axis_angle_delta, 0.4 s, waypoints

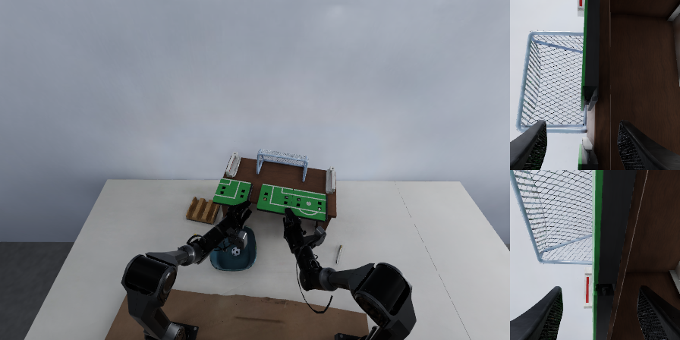R 370 -61 224, 96 28 -3, -3 -2 -100, 53. L 389 85 225, 76 -64 1, 1 -1 -100, 54. Camera -93 33 987, 66 4 -75, 7 -100 1

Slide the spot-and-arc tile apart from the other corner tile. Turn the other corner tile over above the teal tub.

right position: 0.5 -6.2 -0.3; rotation: 0.26 0.25 0.93 1.9; gripper: 5.4
left position: -0.1 -7.8 -0.3; rotation: 0.11 0.08 -0.99 6.2; gripper: 5.4
